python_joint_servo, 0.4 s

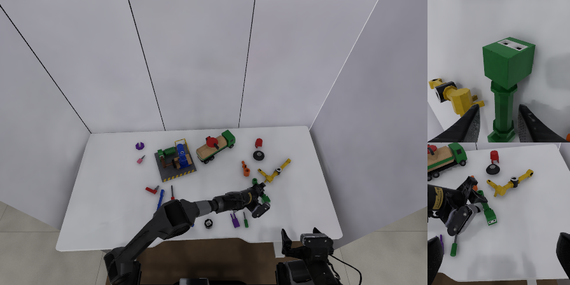R joints 10 -1 -27 -3 65 6, 99 -300 247, 85 9 -52, 7 -100 -6, 100. L joints -62 138 -100 41 14 51, 321 -216 44, 45 -55 -70, -35 61 -71, 33. Camera -105 -28 1071, 56 1 -83, 2 -100 -1
right.servo_j([0.167, -0.025, -0.479, -0.047, 1.126, 0.100])
right.gripper.move(0.100)
left.servo_j([-1.081, 2.416, -1.752, 0.719, 0.240, 0.888])
left.gripper.move(0.033)

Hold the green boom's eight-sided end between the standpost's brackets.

left.servo_j([-1.074, 2.471, -1.823, 0.649, 0.255, 0.960])
